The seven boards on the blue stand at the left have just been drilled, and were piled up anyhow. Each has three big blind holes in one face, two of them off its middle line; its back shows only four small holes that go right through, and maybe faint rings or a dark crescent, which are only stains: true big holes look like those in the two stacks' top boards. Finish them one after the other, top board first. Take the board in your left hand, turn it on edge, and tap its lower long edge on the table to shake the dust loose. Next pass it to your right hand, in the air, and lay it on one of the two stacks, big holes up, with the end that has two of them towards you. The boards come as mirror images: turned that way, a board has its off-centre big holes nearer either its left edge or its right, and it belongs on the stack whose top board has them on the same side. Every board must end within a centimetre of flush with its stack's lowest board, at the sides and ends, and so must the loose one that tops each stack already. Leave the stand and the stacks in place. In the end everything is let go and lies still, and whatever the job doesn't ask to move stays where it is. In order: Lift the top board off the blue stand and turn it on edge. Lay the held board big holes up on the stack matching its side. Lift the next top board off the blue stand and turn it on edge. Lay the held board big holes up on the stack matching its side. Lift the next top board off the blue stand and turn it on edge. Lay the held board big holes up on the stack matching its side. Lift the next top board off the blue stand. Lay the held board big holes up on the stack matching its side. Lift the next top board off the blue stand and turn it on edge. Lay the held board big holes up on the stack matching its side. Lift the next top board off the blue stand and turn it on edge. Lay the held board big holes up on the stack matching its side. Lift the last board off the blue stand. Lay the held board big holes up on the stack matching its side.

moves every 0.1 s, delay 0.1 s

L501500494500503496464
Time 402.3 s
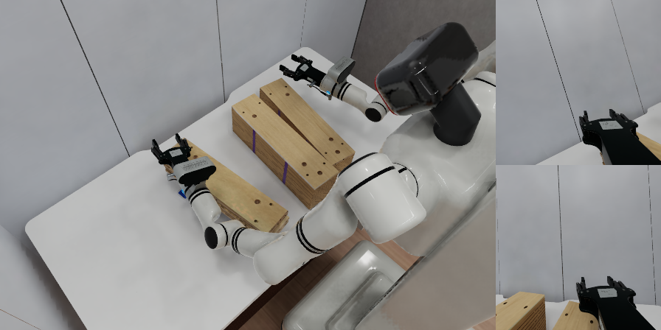C556 R530714499421500562562502579060e620672427 L442709415449502586584523549059e518674318

L502499488500506493464
L502499474499512487475
L504499465499517481493
L505498462496518479500e466471467
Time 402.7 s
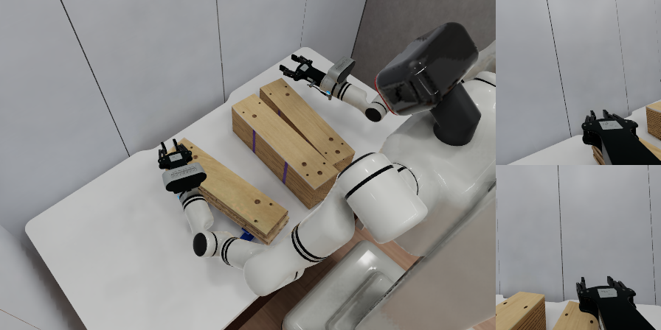C556 R530714499421500562562502579060e620672427 L445708410462508592593506537025e512670310

L509498466493518476500e467469480
L517498477489516476500
L520497486487515476500
L528496498484513477500
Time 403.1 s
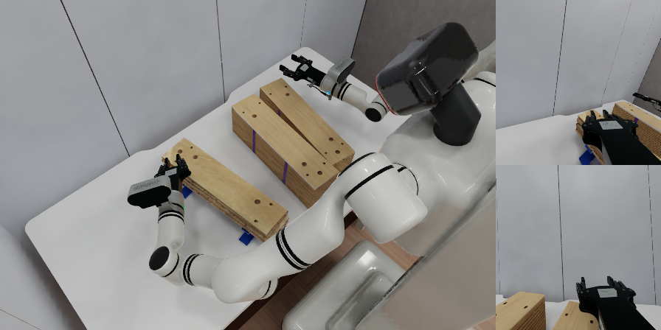C556 R530714499421500562562502579060e620672427 L451708398492527596594471516024e499658302

L529496505480511478500
L535496513479509480500
L536498517477506481500
L544503517477502481500
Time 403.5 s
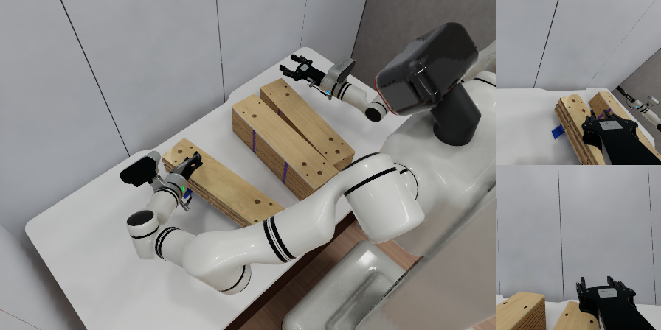C556 R530714499421500562562502579060e620672427 L465709401517551584580443519024e489644302

L547506515478498481500
L550513509481491483500
L549517506483486486500
L538515501488489492500
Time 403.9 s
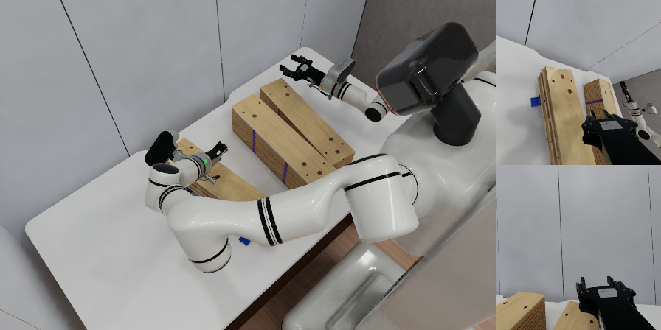C556 R530714499421500562562502579060e620672427 L484713405527568569556431546024e483632308

L524509501493492497500e495481510
L508504501497496499500
L503500501
L498499501
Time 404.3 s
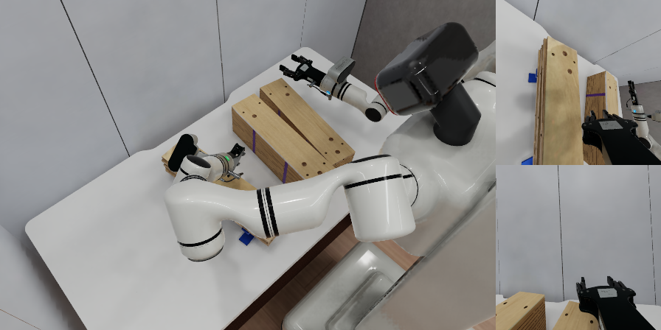C556 R530714499421500562562502579060e620672427 L493717405525572564547433557024e481627310

hold
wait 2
L499513500
L498527500
L498523495
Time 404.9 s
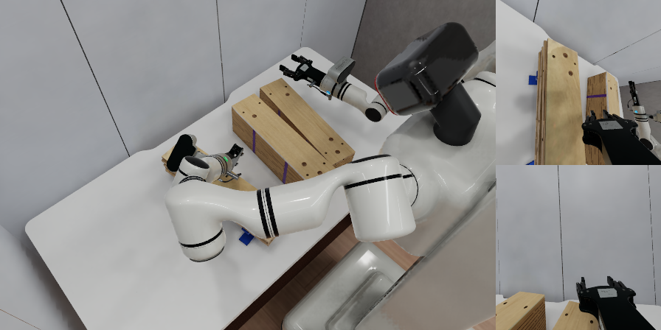C556 R530714499421500562562502579060e620672427 L492720406525572565548433556024e482628310

L497511492
L488503486
L483503479
L484503480
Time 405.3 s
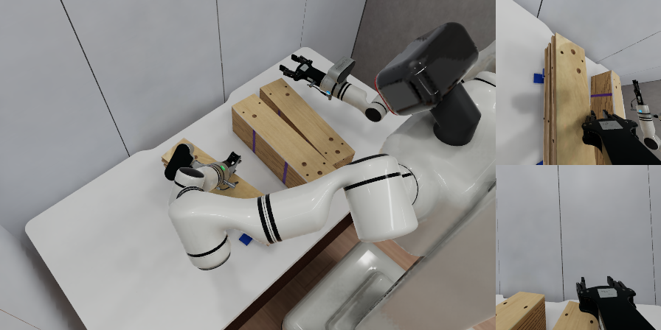C556 R530714499421500562562502579060e620672427 L490724403526572565548432556024e483633309

L487502484
L488490485499499501506
L486480483499499501506
L480479467500501498515
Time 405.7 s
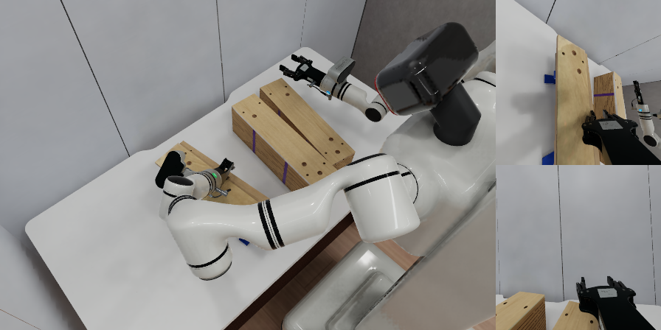C556 R530714499421500562562502579060e620672427 L485721397525572565548433557026e484632304

L477485451501503494512
L472499446504498495507
L475506452508494497500
L486519467508493496500
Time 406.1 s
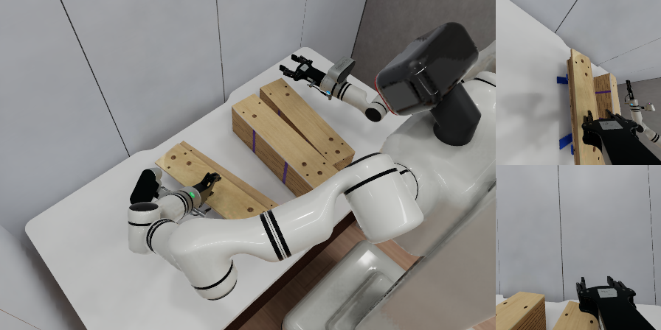C556 R530714499421500562562502579060e620672427 L476716380529567568546428551039e486632297

L493526480507494496500
L504527498505497496500
L510528508503498496500
L515516517504500497500
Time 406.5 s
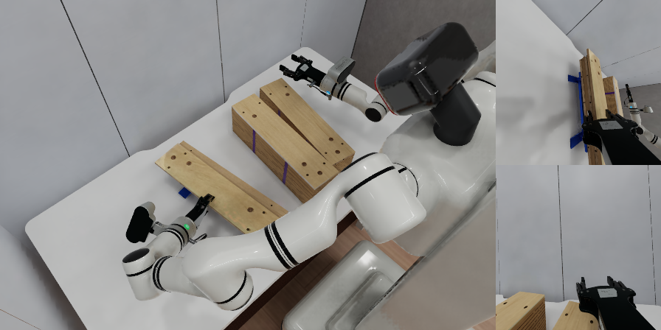C556 R530714499421500562562502579060e620672427 L473725374527560575540422548039e490643296

L517506519504500497500
L509500512
L504500503
hold
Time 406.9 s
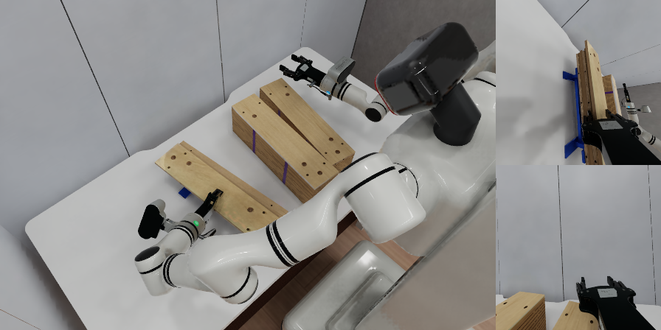C556 R530714499421500562562502579060e620672427 L478728379529556578539419544039e492648299

hold
hold
hold
L499497499499500500489
L498494499499500499489
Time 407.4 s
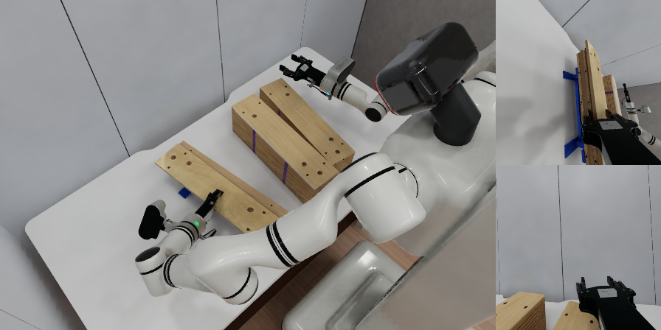C556 R530714499421500562562502579060e620672427 L478728379529556578538419545037e492648299

L498491499499501500480
L500488500500501500485
L502485503500500500482
L503486503500500500487
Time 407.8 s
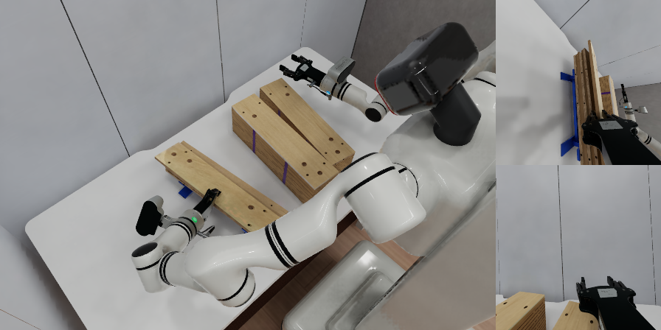C556 R530714499421500562562502579060e620672427 L478723380530556577537419545018e491645297

L503488503500501501484
L503490502499500501488
L501495500499500502491
L500498499499500501492
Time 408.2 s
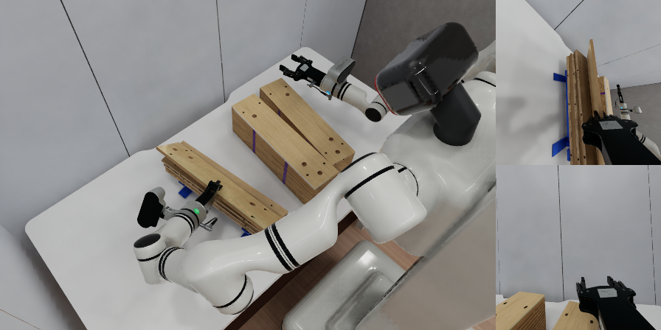C556 R530714499421500562562502579060e620672427 L480718382530556578537418544008e490640294

L492491499495500504492
L483484499490499508492
L465481495482500516492
L456480493477501521492
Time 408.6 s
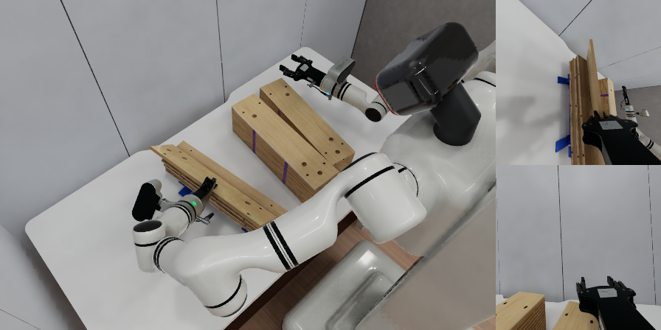C556 R530714499421500562562502579060e620672427 L475715381524566571542427554008e488631293

L448484493475502525492
L449490493475503526492
L461512498476504524492
L473532503477504523492
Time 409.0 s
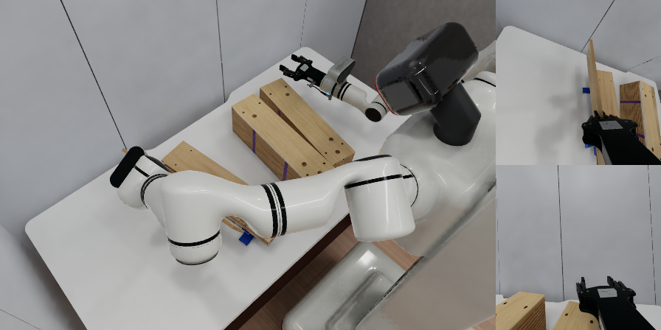C556 R530714499421500562562502579060e620672427 L456714375499591541557467575008e482610305

L492549508482505516492
L503553514488507512492e498534547
L504543509493504506492e500537524
L505532503496503502492
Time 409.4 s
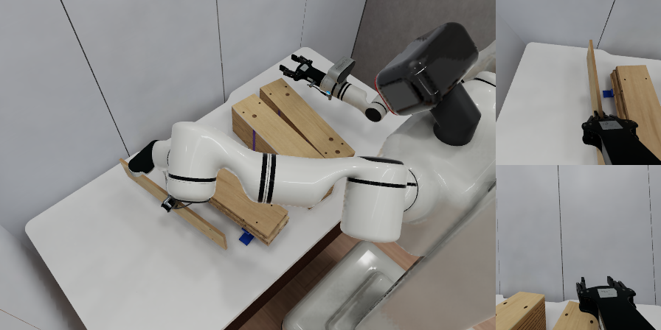C556 R530714499421500562562502579060e620672427 L451731376480596519563497578008e480613325

L500515500
L501506500
hold
hold
